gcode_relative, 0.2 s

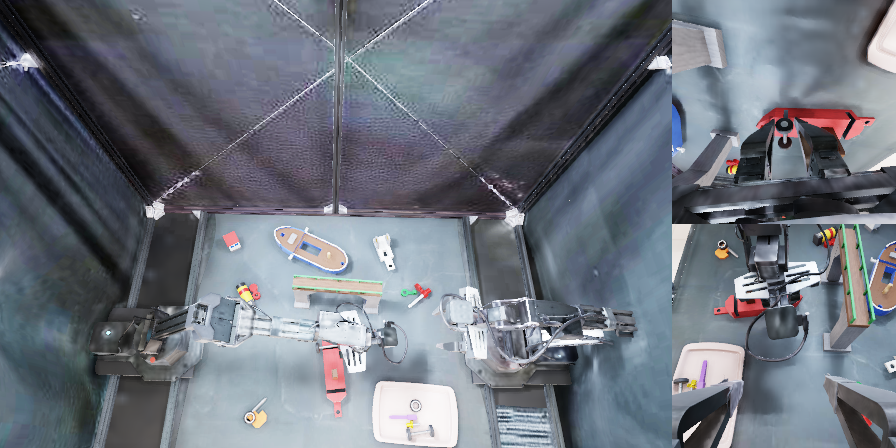R 1 -243 259, 1 66 -75, 100 -1 1, 65. L -1 -26 55, 9 10 -99, -98 -16 -11, 29. Camera -222 6 1251, 44 0 -90, 2 -100 1

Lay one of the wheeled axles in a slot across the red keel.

T2 G91 G1 X-0.5 Y-4.3 Z0.2 A0.0 B0.1 C-0.4 S0.0
